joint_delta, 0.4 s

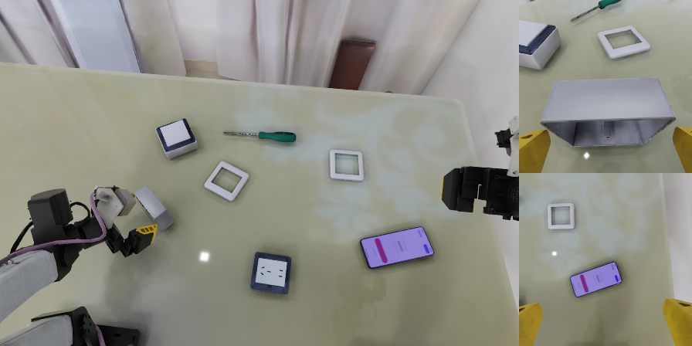R joints -13 76 99 -83 -5 -12, 274 -353 323, 49 -2 -87, 1 -100 3, 94. L joints 17 71 15 7 50 39, 267 260 70, 63 -60 -49, -68 -73 3, 93. Camera 10 -17 804, 47 3 -88, 11 -99 2

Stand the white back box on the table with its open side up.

L440572491640453427501
